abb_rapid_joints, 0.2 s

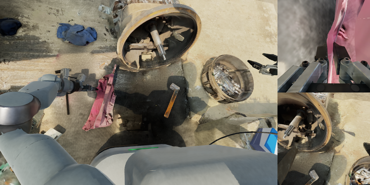R joints -133 28 103 113 64 -35 -33, 419 -456 549, 75 30 -59, 37 -93 0, 101. L joints 18 -49 77 -40 -99 24 48, 401 245 48, 8 -70 -71, -13 -71 69, 9. Camera 150 196 1028, 22 -23 -95, -6 -97 22
T_ROB_R: MoveAbsJ [-133.0,28.4,103.0,113.0,64.2,-35.1,-32.9], vmax, fine, tool0;
T_ROB_R: g_MoveTo 101.4;
T_ROB_L: MoveAbsJ [18.3,-48.7,76.9,-39.6,-99.3,23.8,48.0], vmax, fine, tool0;
T_ROB_L: g_MoveTo 9.3;

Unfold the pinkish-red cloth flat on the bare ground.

T_ROB_L: MoveAbsJ [19.3,-50.4,77.2,-35.5,-98.9,23.5,51.0], vmax, fine, tool0;
T_ROB_L: g_MoveTo 0.0;
